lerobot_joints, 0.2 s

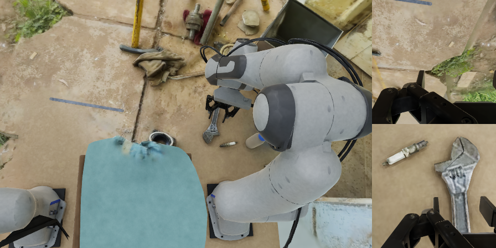R joints -2 15 2 -140 9 124 8, 331 -326 32, -52 15 -84, 29 96 -1, 57. L joints 1 -63 7 -161 4 126 5, 348 411 388, 48 0 -88, 2 100 1, 87. Camera 27 -78 1029, 27 -11 -96, -3 -99 11
{"right_j1.pos": -1.7, "right_j2.pos": 15.4, "right_j3.pos": 1.7, "right_j4.pos": -140.4, "right_j5.pos": 9.1, "right_j6.pos": 123.7, "right_j7.pos": 8.3, "right_grip.pos": 65, "left_j1.pos": 1.4, "left_j2.pos": -63.4, "left_j3.pos": 7.3, "left_j4.pos": -161.0, "left_j5.pos": 3.7, "left_j6.pos": 126.3, "left_j7.pos": 5.2, "left_grip.pos": 100}

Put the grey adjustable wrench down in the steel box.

{"right_j1.pos": -1.8, "right_j2.pos": 17.5, "right_j3.pos": 1.7, "right_j4.pos": -140.2, "right_j5.pos": 9.2, "right_j6.pos": 126.8, "right_j7.pos": 7.3, "right_grip.pos": 64, "left_j1.pos": 1.4, "left_j2.pos": -63.4, "left_j3.pos": 7.3, "left_j4.pos": -161.0, "left_j5.pos": 3.7, "left_j6.pos": 126.3, "left_j7.pos": 5.2, "left_grip.pos": 100}
